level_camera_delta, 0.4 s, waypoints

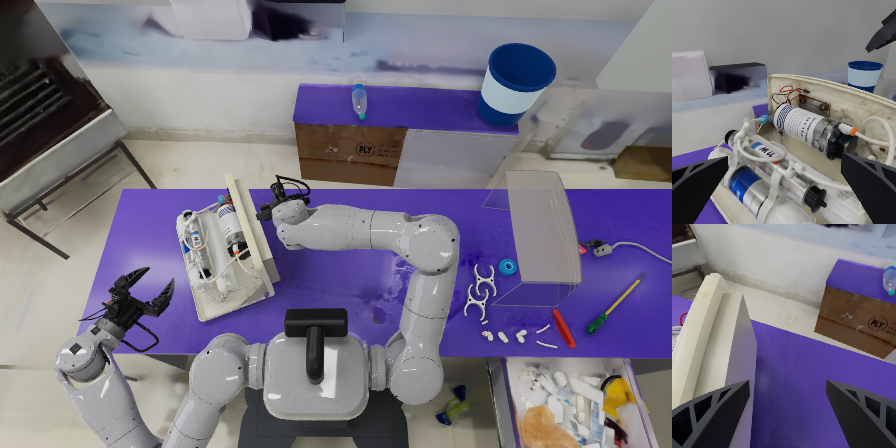R -158 977 576, -27 70 66, 93 0 37, 53. L -478 1009 365, 39 26 88, 91 1 -40, 90. Camera 1304, 0 89 46, 100 -1 0

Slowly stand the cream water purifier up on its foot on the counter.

R375542497497500499499 L500500500
